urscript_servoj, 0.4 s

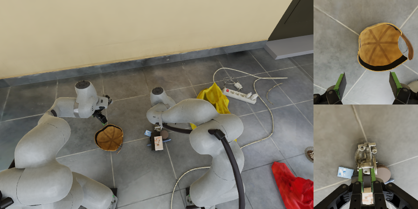R joints 12 17 17 -123 -11 137 41, 504 -46 112, 2 -5 -100, -8 -100 4, 16. L joints -22 -21 25 -143 11 123 36, 426 336 244, 0 0 -100, -64 -77 0, 84. Camera -128 4 1224, 57 -3 -82, -1 -100 3
servoj([0.2017, 0.2935, 0.2992, -2.1385, -0.1916, 2.3963, 0.7198]) # right
rq_move(209) # right
servoj([-0.3898, -0.3631, 0.4450, -2.4952, 0.1908, 2.1443, 0.6310]) # left
rq_move(10) # left

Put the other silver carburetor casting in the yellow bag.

servoj([0.2416, 0.3193, 0.2994, -2.1037, -0.2723, 2.3306, 0.7431]) # right
rq_move(76) # right
